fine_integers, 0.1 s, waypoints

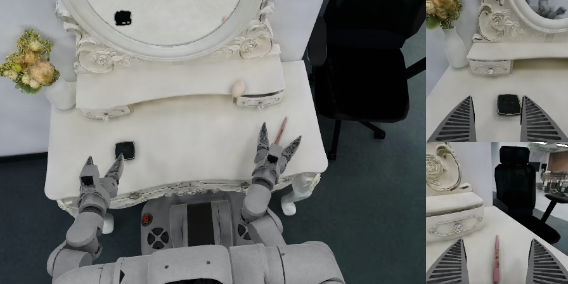R 457 -312 57, 83 -44 -35, -47 -88 -1, 119. L 396 274 125, 83 0 -56, 0 -100 0, 89. Camera -18 -42 1237, 37 -2 -93, -10 -100 -1
45729,-31179,5717,23033,-5837,16069,11917,39629,27362,12496,-27700,0,-14778,8857

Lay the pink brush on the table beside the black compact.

46276,-31423,5558,22857,-5910,16081,11899,39630,27368,12496,-27707,-29,-14792,8958
